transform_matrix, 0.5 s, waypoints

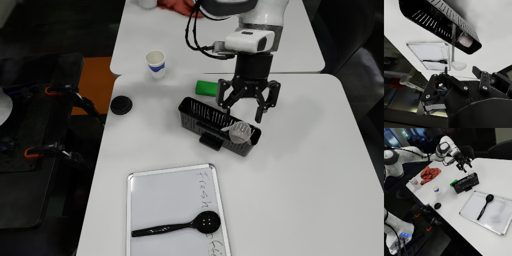R 719 -98 206, -11 -58 -81, 99 -1 -13, 78. Camera 584 -340 666, 2 45 -89, 100 -6 -1
matrix: -0.068 0.992 -0.107 0.719 0.817 -0.006 -0.576 -0.098 -0.572 -0.126 -0.810 0.206; gripper: 0.078

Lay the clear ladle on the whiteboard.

matrix: -0.067 0.994 -0.088 0.717 0.817 0.004 -0.576 -0.118 -0.572 -0.111 -0.813 0.176
